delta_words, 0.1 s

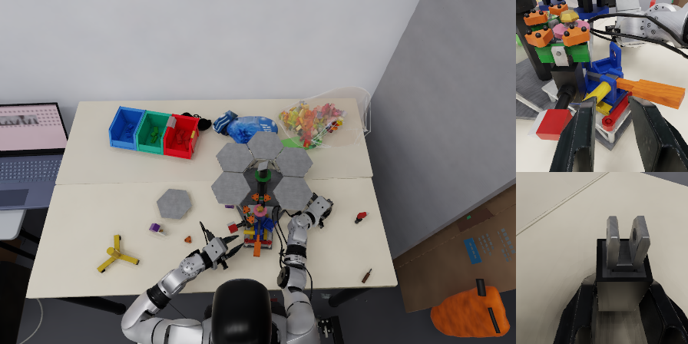R 258 1083 438, 71 43 57, 63 0 -78, 26. L -47 985 285, 79 25 56, 56 7 -83, 23. Camera 1102, 1 88 47, 100 -1 0

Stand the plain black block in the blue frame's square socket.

R up 3 near 4 ccw 3 close 26 L right 0 tipaway 0
